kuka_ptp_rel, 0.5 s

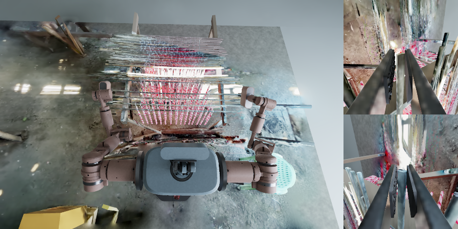R joints -70 66 107 -94 25 87 77, 609 -511 691, 57 -2 -82, -82 0 -57, 11. L joints -119 -93 83 -98 5 91 -77, 615 512 721, 58 5 -81, 81 -8 58, 11. Camera -47 51 1908, 36 -1 -93, 1 -100 2

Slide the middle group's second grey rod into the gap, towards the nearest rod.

R: PTP_REL {A1 0.42, A2 -0.47, A3 -0.39, A4 0.45, A5 0.54, A6 0.15, A7 -0.08}
R: GRIP(21.2)
L: PTP_REL {A1 0.22, A2 -0.61, A3 -0.46, A4 -0.39, A5 0.55, A6 -0.48, A7 0.20}
L: GRIP(22.0)
